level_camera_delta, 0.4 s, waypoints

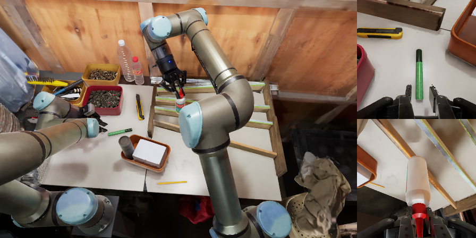R 13 750 595, 42 71 -57, 81 0 59, 22. L -358 924 527, 48 87 13, 24 1 -97, 30. Camera 1007, 1 85 53, 100 -1 0

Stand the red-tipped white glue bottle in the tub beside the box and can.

R371510418500558499478 L500500500500500500499
